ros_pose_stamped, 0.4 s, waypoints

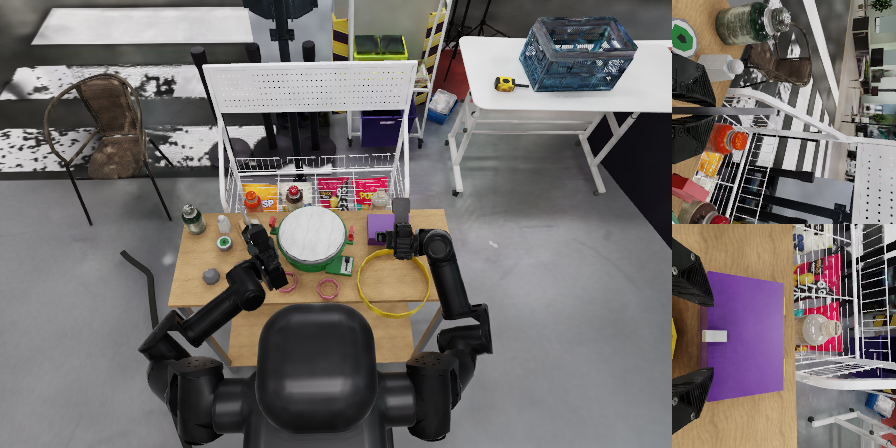R 571 -239 192, 61 -1 -79, -1 -100 1, 58. L 576 227 235, 84 43 -33, 46 -89 3, 7. Camera -147 -31 1361, 54 -1 -84, -2 -100 1
right_pose: {position: {x: 0.5712, y: -0.2395, z: 0.1925}, orientation: {x: 0.946, y: -0.004, z: 0.324, w: 0.006}}
right_gripper: {position: 0.0577}
left_pose: {position: {x: 0.5762, y: 0.2268, z: 0.2348}, orientation: {x: -0.791, y: -0.203, z: -0.564, w: 0.125}}
left_gripper: {position: 0.0069}

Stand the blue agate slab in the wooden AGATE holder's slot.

right_pose: {position: {x: 0.5712, y: -0.2396, z: 0.1924}, orientation: {x: 0.946, y: -0.003, z: 0.324, w: 0.006}}
right_gripper: {position: 0.0567}
left_pose: {position: {x: 0.5802, y: 0.2271, z: 0.2195}, orientation: {x: -0.793, y: -0.197, z: -0.561, w: 0.133}}
left_gripper: {position: 0.0000}
